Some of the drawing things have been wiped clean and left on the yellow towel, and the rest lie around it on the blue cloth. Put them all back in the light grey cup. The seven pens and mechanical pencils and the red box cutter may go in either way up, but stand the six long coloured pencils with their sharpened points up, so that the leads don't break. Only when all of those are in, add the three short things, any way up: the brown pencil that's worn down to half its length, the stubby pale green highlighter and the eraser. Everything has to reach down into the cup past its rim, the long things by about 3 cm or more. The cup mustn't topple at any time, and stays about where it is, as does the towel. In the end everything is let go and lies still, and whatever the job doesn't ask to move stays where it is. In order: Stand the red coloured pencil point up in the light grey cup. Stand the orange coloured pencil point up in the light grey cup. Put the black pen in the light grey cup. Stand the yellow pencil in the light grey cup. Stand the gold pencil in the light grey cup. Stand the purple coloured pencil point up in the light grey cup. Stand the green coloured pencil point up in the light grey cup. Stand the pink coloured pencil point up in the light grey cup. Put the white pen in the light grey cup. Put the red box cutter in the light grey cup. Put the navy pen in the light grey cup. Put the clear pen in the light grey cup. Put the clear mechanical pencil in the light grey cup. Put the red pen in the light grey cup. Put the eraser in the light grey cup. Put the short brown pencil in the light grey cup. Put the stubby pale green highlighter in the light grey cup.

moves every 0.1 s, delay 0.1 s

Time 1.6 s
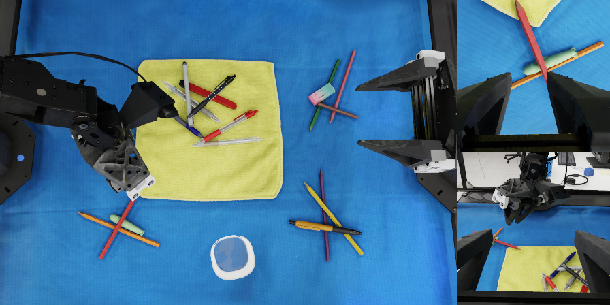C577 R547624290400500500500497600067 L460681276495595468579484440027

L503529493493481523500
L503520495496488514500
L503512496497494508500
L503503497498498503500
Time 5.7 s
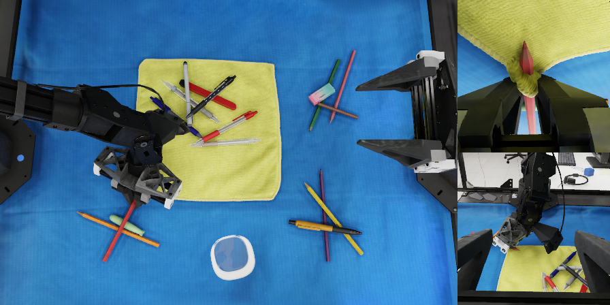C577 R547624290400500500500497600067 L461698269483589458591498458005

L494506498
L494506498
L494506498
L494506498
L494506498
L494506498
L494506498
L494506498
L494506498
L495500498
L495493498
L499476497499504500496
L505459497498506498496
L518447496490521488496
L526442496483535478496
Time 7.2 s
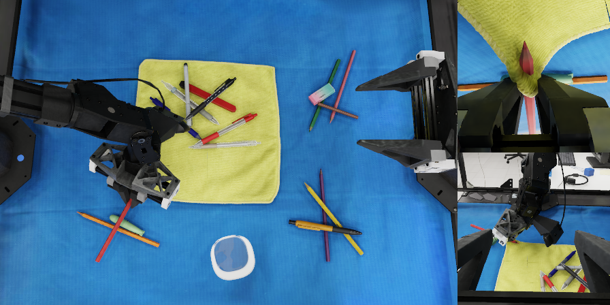C577 R547624290400500500500497600067 L462687268481588456586494449005

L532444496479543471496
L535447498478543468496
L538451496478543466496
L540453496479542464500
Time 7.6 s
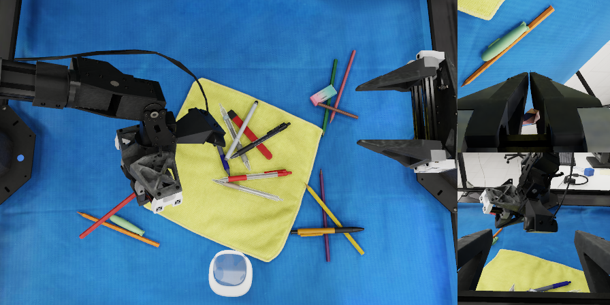C577 R547624290400500500500497600067 L473669267485581444537452421000

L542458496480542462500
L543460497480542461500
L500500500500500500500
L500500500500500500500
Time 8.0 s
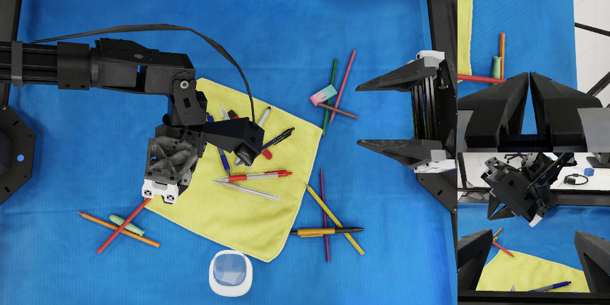C577 R547624290400500500500497600067 L483659266487575435487434426000

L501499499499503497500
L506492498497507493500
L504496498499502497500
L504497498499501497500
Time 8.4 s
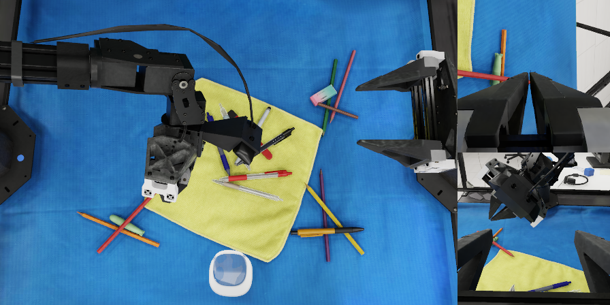C577 R547624290400500500500497600067 L482660266487575436486434426000

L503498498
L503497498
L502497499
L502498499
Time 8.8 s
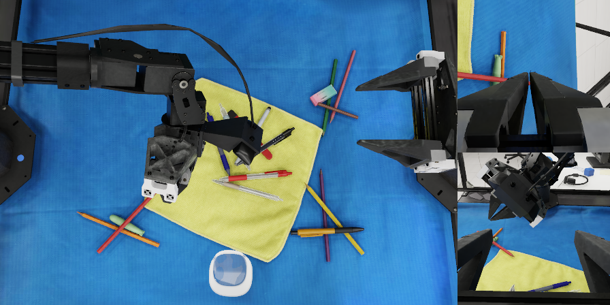C577 R547624290400500500500497600067 L483659266488575435484434427000

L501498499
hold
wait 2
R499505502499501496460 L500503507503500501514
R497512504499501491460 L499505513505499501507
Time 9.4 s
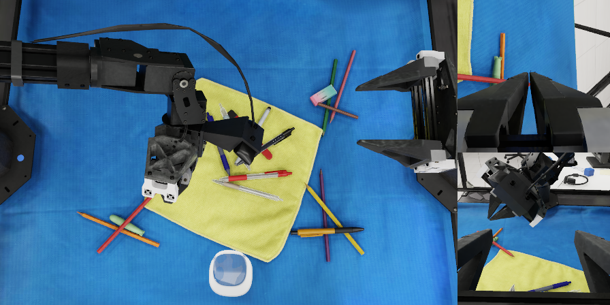C577 R547625290400501501501498600054 L483659266488575435483434426002

R495524506495503478460 L498513525517498500500
R494532508492504467472 L497520536528496500500
R494539509489506460484 L496526541534498497500
R495543509487508458500 L494530542536501495500
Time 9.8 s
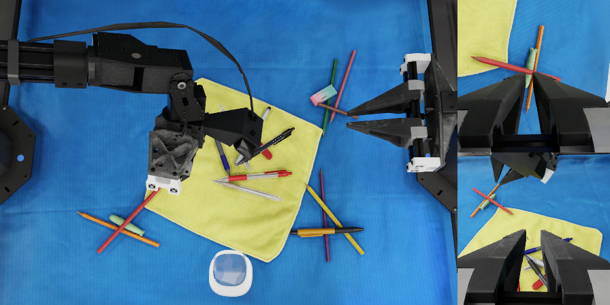C577 R546636292407536502504505600004 L483665277490590457486456411005

R496547509487510458500 L492537537534505493500
R496550509487512459500 L493541534531508492500
R496553508488514461500 L494543528522508493500
R496554508488515462500 L495543522515506495500
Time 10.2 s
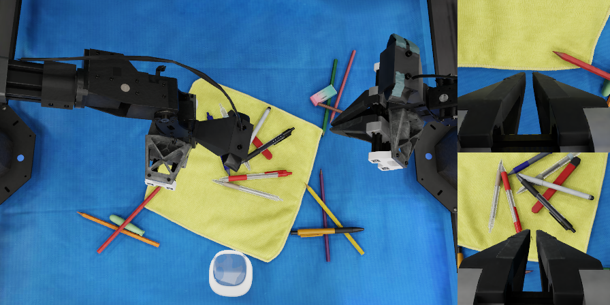C577 R545655295438578503523514596003 L482678288497600492477491403005

R496554508490516465500 L494541517508503498500
R497555507491517468500 L493541512504501501500
R497552506494513474500 L494534508
R497549505497508479500 L494529506
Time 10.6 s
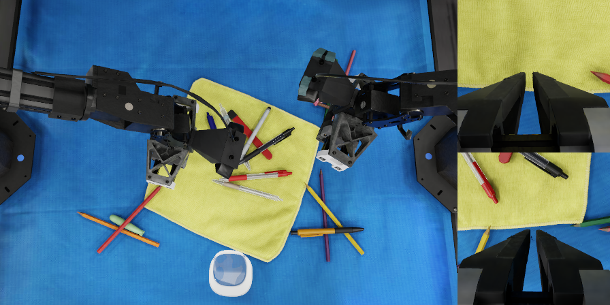C577 R544677296476597501545510589003 L482690291500600497474497404005

R497542505498504484500 L494522506
R497536504498502487500 L493517506
R498527503499502490500 L493511506
R497521503499501493500 L493507505
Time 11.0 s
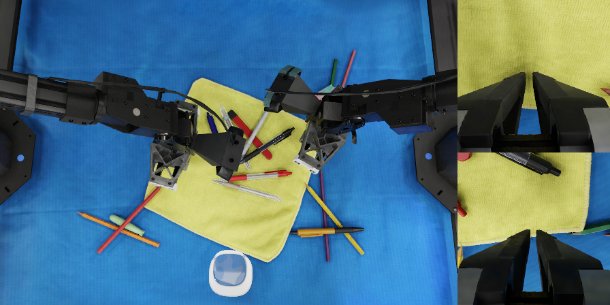C577 R544692297495600500549503587003 L482695291500600497474497404005

R497512502500501496500 L494506505
R497507502500501498500 L493506505
R497501502 L494505505
R496498502 L494505505
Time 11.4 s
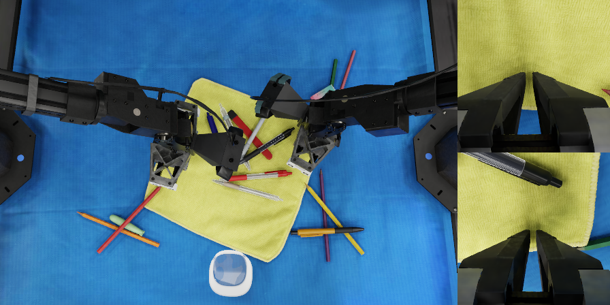C577 R544696297501600499549500587003 L482695292499600498474497404005

R497496502 L495504504
R497496502 L497503503
R497496502 L498501501
R498497502
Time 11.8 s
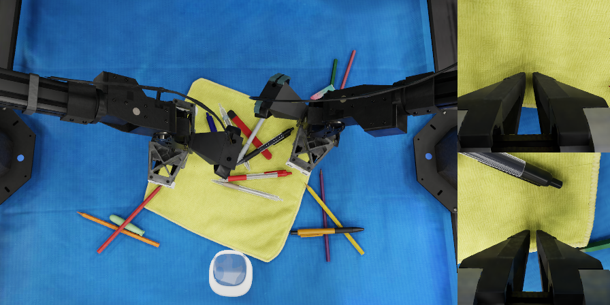C577 R544696297501600499549500587003 L481696293498600498474498404005

R498497502
R498497502
R498497502
R498497502
R498496502 L501502500
R498496502
R498496502
R498496502
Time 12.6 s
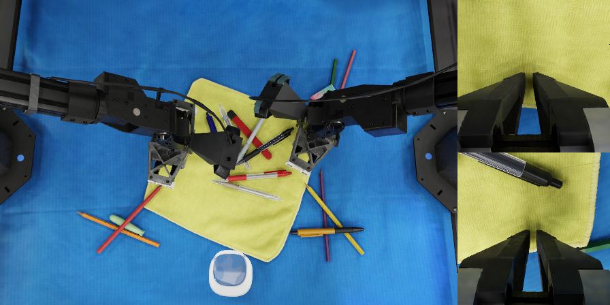C577 R544696297501600499549500587003 L480696293498600498474498403005

R498495502 L501506500
R498495502 L500508500
R498495502 L500507500
R498495502 L500504500
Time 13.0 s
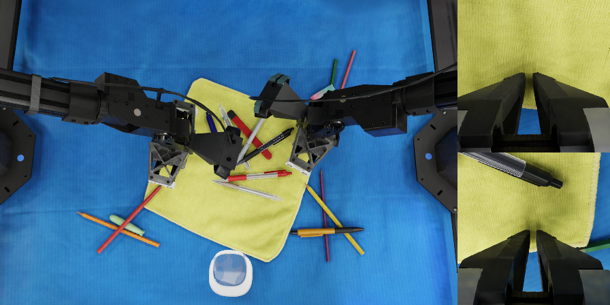C577 R544696297501600499549500587003 L481697293498600498474498403005

R498496501 L499503500
R498496501 L499502500
R497497503 L499500500
R496499504 L498499500
R493501509 L495498502
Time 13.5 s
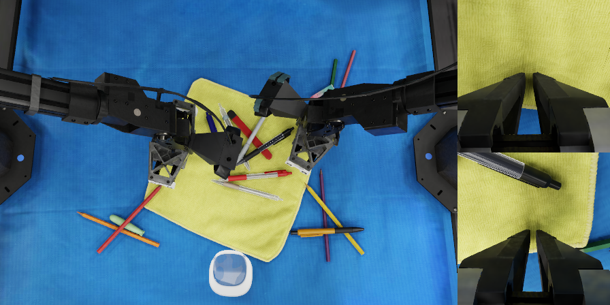C577 R544696298500600499550501587003 L481697293498600498474498403005

R492504512 L492499503
R491506515 L490499504
R491507514 L489500504
R493506512 L490500504
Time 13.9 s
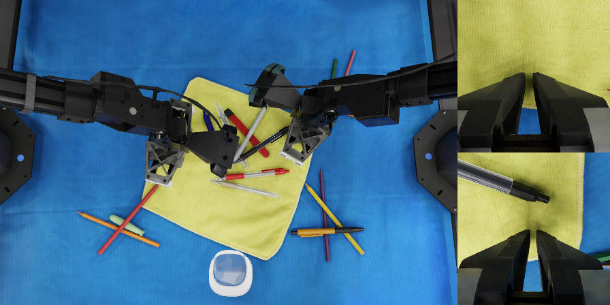C577 R540696303499600499550501586003 L478697293498600498475498403005

R496506507 L493500503
R498505507 L494500503
R498504507 L495500503
R497504509 L494500503
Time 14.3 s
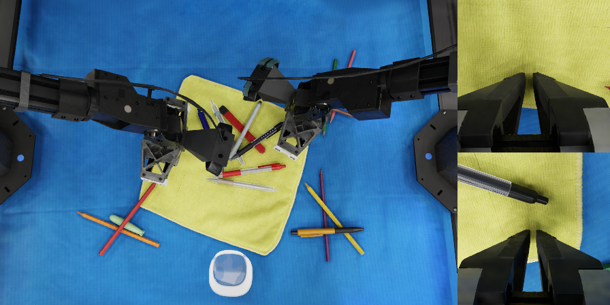C577 R538696305499600499550501587003 L477697294498600498475498403005

R497503509 L494500503
R498504508 L494500503
R498504507 L494500503
R499504504 L495500502
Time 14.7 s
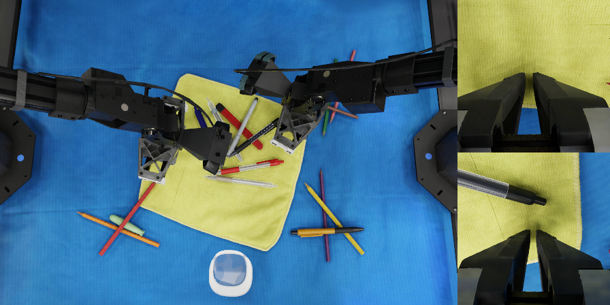C577 R537696307499600499550501586003 L476697295499600498475498403005

R501504502 L496500502
R501504501 L497500501
R502505501 L497500501
R500500500500500500500 L500500500
hold
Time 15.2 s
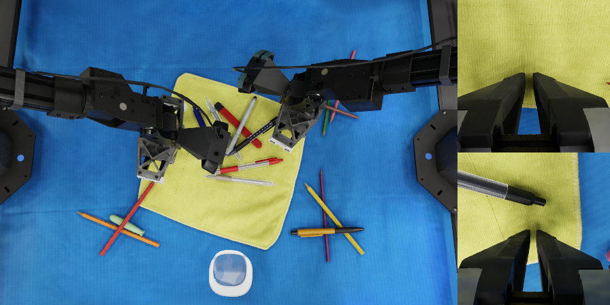C577 R536696308499600499550501587003 L476697295499600498474498403005

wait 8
R500501500
hold
hold
hold
R499502502 L500502500
R498503503 L499502501
R496503508 L498502501
R494503513 L496502503
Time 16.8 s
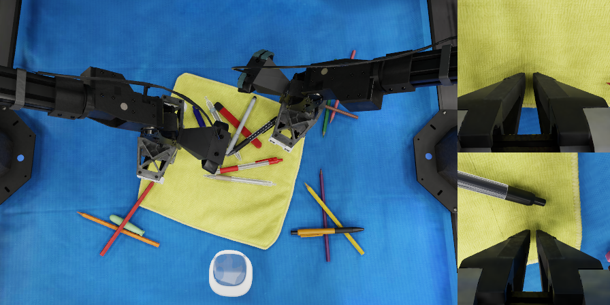C577 R536696308498600499550501587003 L475697295498600498474498403005

R491503519 L494502504
R489502522 L492501506
R492501516 L492501506
R492501514 L491501506
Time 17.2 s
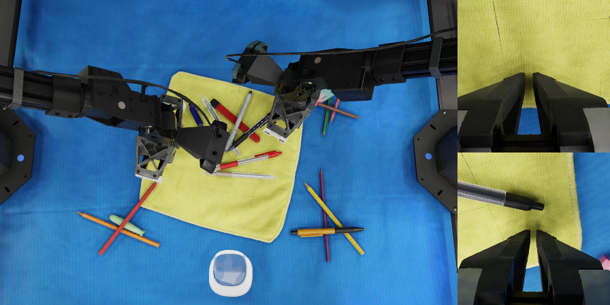C577 R533696314498600499550501586003 L475697295499600498474498404005

R492501513 L491501505
R493501513 L491502506
R494501510 L492502505
R495501508 L493502504
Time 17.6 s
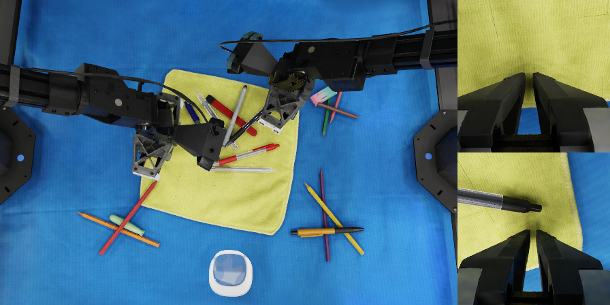C577 R531696317499600499550501586003 L474697296499600498474498404005

R495502508 L492502504
R495502509 L491502505
R495502509 L492502505
R495501508 L492502504
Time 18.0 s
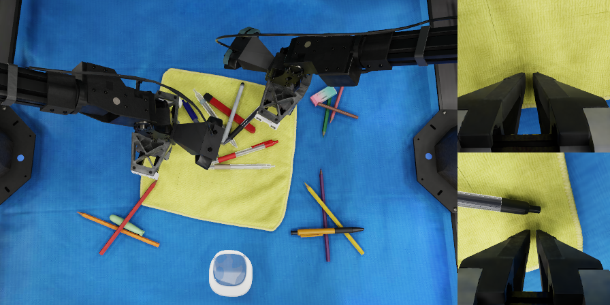C577 R530696319499600499550501586003 L473697297499600498474498404005

R495501507 L492502504
R497502505 L493502503
R498502503 L493502503
R498502503 L493502503
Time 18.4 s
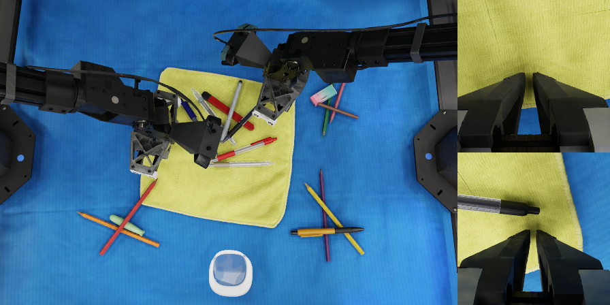C577 R529696320499600499550501586003 L473697297499600498474498404005

R499502503 L494502503
R500500500 L500500500500500500500
R500500500
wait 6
R499500503 L499500501
R497500504 L498501502
R494500509 L496501503
R490501514 L494501504
R487502518 L491501507
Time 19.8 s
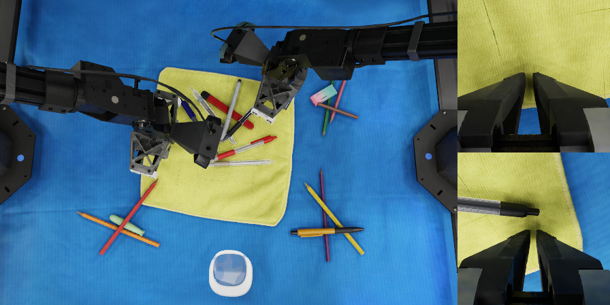C577 R528696322499600499550501586003 L473697297499600498473498404005

R484501521 L488501508
R489501514 L490501507
R490501513 L491502507
R490501512 L491502507
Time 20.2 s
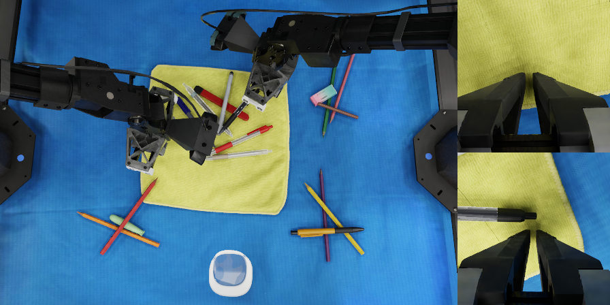C577 R524696328499600499550501586003 L471697299500600498473498404005

R490501513 L490502507
R492501510 L491502505
R494500508 L492501505
R494500508 L491502505
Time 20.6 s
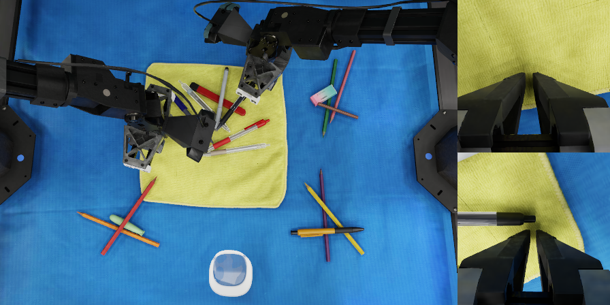C577 R521696331499600499550501586003 L470697300500600498473498404005

R493501508 L491502504
R493501508 L491502505
R495501506 L492503504
R495500506 L492503504
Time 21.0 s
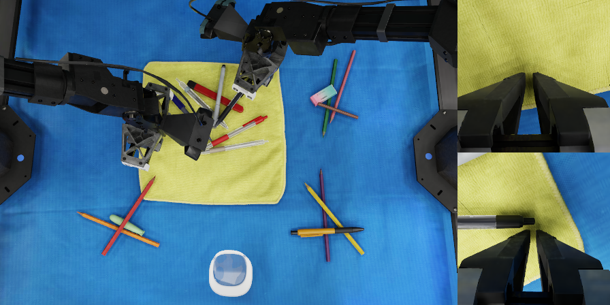C577 R520696333499600499550501586003 L469697301500600498473498404005

R495500506 L492503504
R496500505 L492503504
R497501503 L492502503
R498501502 L493503503
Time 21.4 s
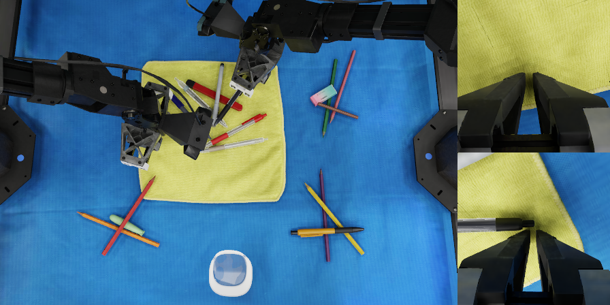C577 R519696334499600499550501586003 L469697301500600498473498404005

R498501502 L494502503
R500500500 L500500500500500500500
R500500500 L500500500
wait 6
R496500502 L496500502
R493500504 L493500504
R493500504 L493500504
R495500502 L494501504
R497500501 L495501502
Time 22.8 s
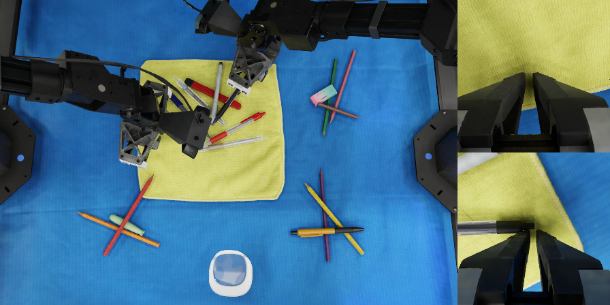C577 R517696335499600499551501586003 L468697302500600498472498404005

R498500500 L496500502
R498496500 L496496501
R498492500 L496492501
R499483499 L499481498
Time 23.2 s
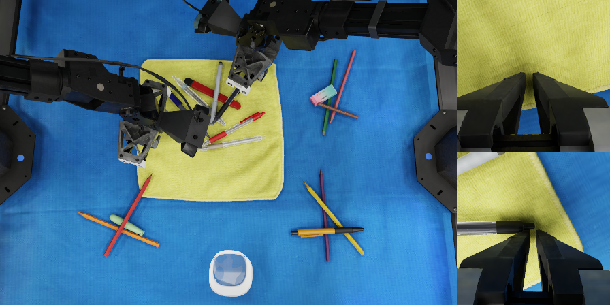C577 R517696335499600499551501586003 L468696302500600498473498404005

R500473498 L502471495
R502458496 L510459487
R504445493502498504500 L518450479500499497500
R512438483504492508522 L528446463501498495529
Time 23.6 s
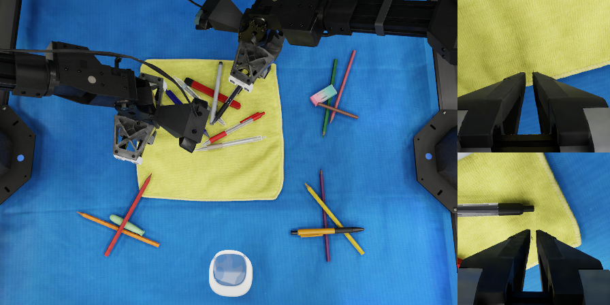C577 R519687334501600498551501586003 L468686300498600498475498403005

R521436475505487512522 L535445452501497494529
R532445462504484513513 L541451442501497494518
R538454456504483513500 L544457437501497494500
R544467451504484513500 L546468434500497494500
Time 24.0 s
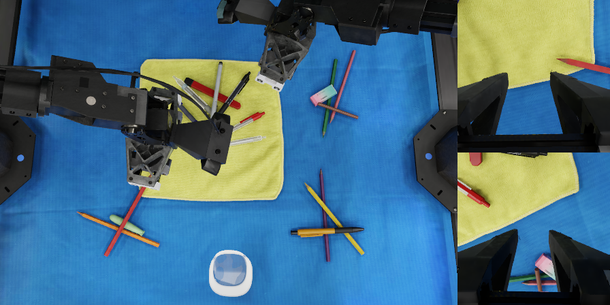C577 R529668325487599503535502594025 L481670284503600500481500402033

R546475449503484513500 L546474432500496494500
R548483448502485512500 L544483434499496494500
R549488448502486511500 L543488435499496494500
R549493449501486510500 L538494443498495494500
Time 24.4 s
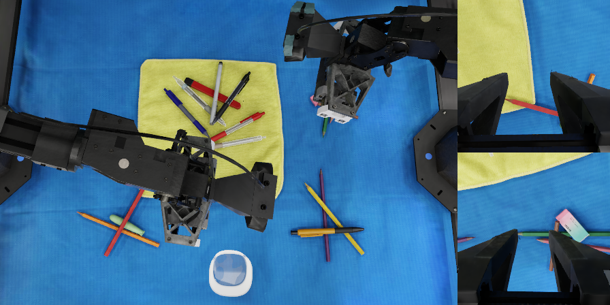C577 R546660309471596503518502598025 L497665263508600500488501401033

R548496449501486509500 L533498448498495493500
R542499456500490506500 L526502459498496494500
R536501463500494503500 L521504467498498495500
R525504475500497500500 L514502476498499496500
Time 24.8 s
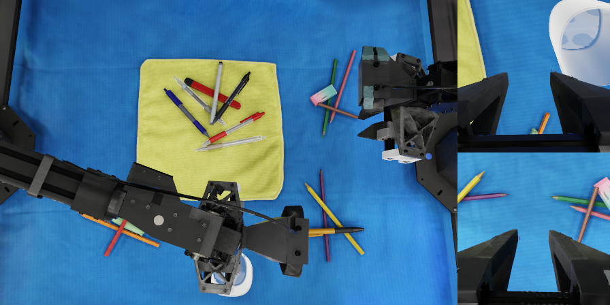C577 R561657294461592500506502600025 L506669250512599499494500400033

R517505483 L509500483499500496500
R509505491 L506495488499500496500
R505505495 L504492490499501497500
R502505497 L502490491499501497500
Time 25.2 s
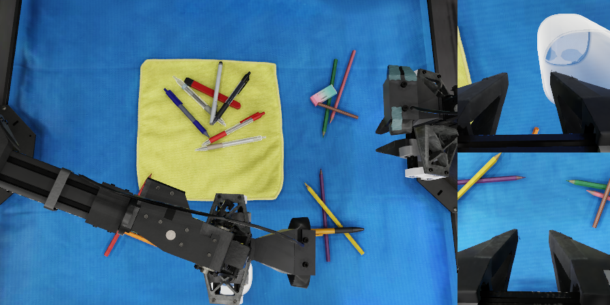C577 R565657290460592500504502600025 L508671248513599499495500400033

R501505498 L502490491499501497500
R501505498 L501490491499501497500
R501505498 L501490491499501497500
R501504498 L501491493
R501504498 L502491495
